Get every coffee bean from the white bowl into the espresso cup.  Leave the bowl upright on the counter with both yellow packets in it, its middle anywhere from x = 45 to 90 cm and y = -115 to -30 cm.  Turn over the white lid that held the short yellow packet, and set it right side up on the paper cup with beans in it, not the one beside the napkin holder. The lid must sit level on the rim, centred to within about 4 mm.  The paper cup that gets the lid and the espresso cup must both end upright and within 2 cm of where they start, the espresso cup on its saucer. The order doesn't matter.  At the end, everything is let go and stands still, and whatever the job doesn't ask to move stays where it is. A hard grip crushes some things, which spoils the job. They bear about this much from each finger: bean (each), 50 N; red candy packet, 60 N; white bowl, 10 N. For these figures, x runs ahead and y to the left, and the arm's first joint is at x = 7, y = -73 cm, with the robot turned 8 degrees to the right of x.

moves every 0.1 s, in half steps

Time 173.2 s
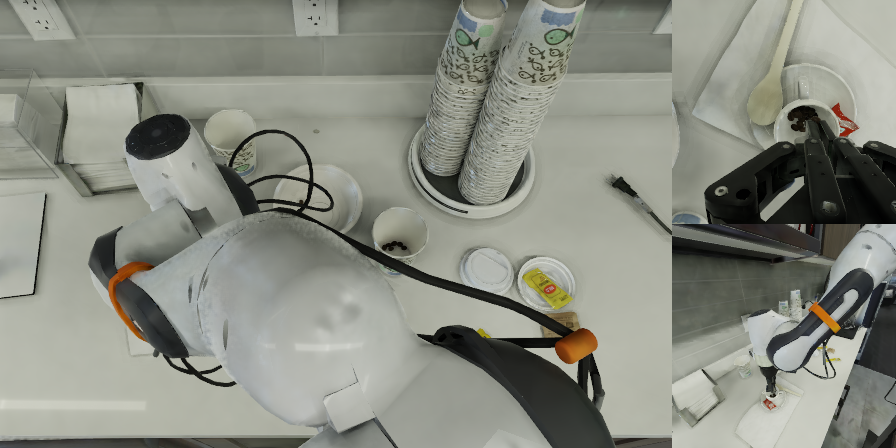C563 R452706332502600497427499432007e507578249

R492506512509504502493
R494508516509504502493
R493510520510504501493
R493512523512504502493
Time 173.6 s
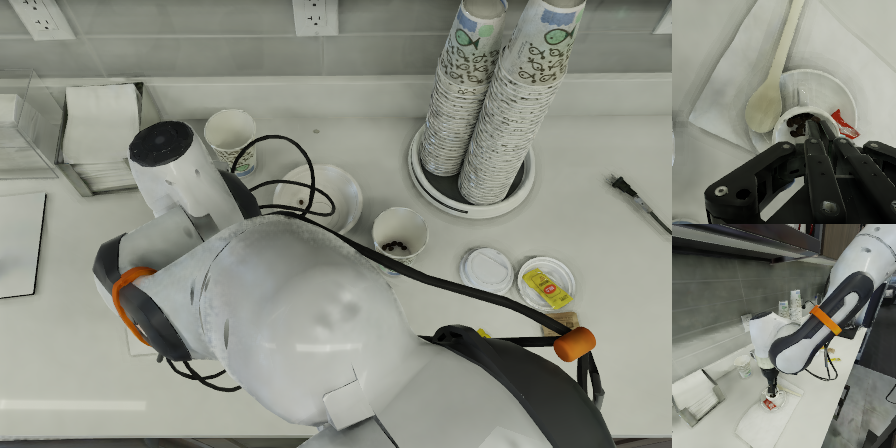C563 R452708331502600497427499432007e507579250

R492514525510504503493
R492516525510504503493
R492510525509504502493
R491504523509504502493
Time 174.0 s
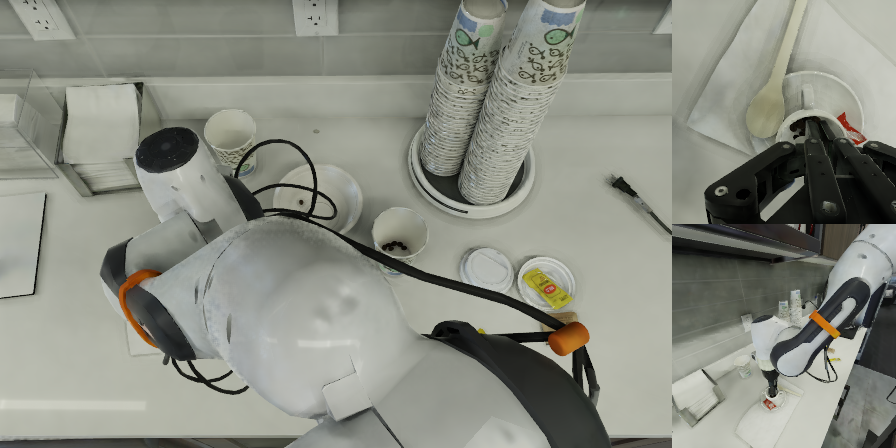C563 R453711331502600497427499432007e507580251

R489498522509504502493
R488494524509504502493
R488494524509504502493
R488494524509504502493
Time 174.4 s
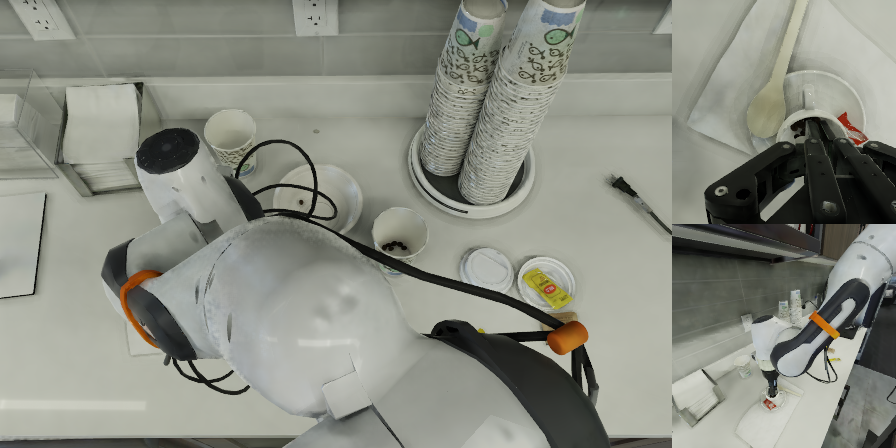C563 R453711332502600498426500432007e507580251

R487496521509502502493
R490496515506502502493
R492498509
R495500503
